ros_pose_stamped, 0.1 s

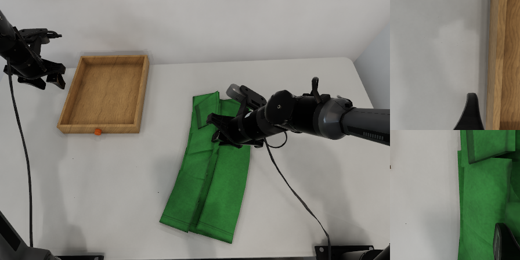R 293 -40 85, 20 50 -85, -21 -82 -53, 12. L 474 411 110, 15 -1 -99, -3 -100 0, 49. Camera 17 6 621, 49 2 -87, -3 -100 -4
right_pose: {position: {x: 0.2928, y: -0.0396, z: 0.0851}, orientation: {x: -0.952, y: 0.128, z: -0.067, w: 0.269}}
right_gripper: {position: 0.0116}
left_pose: {position: {x: 0.4736, y: 0.4109, z: 0.1098}, orientation: {x: 0.997, y: -0.017, z: 0.077, w: 0.002}}
left_gripper: {position: 0.0494}

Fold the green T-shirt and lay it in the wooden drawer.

right_pose: {position: {x: 0.3043, y: -0.0344, z: 0.0854}, orientation: {x: -0.943, y: 0.124, z: -0.099, w: 0.294}}
right_gripper: {position: 0.0000}
left_pose: {position: {x: 0.4737, y: 0.4108, z: 0.1100}, orientation: {x: 0.997, y: -0.017, z: 0.077, w: 0.002}}
left_gripper: {position: 0.0499}
